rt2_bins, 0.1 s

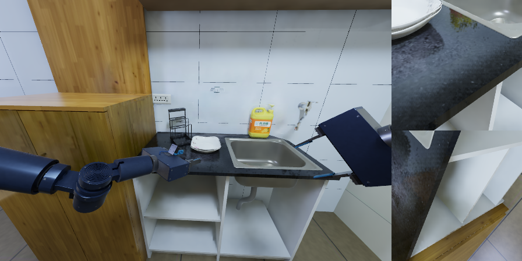R 486 -339 362, 62 29 -73, -65 -32 -68, 92. L 601 29 299, 72 -64 -27, -67 -75 1, 92. Base. Head 0 21. Camera 141 1 585, 93 0 -36, 1 -100 1

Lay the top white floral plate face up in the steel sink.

0 128 128 128 128 128 128 1 128 128 128 128 128 128 1 132 126 129 128 128
